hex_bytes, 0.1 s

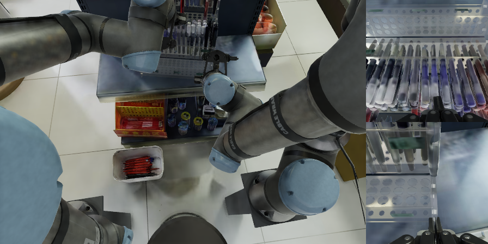R 108 669 494, 6 74 66, 100 -1 -8, 4. L -48 484 572, 5 79 61, -100 0 8, 1. Camera 1250, 0 91 42, 100 0 0

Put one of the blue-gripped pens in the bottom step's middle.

800800800800800800FED84E80280B7FD7F4803D17
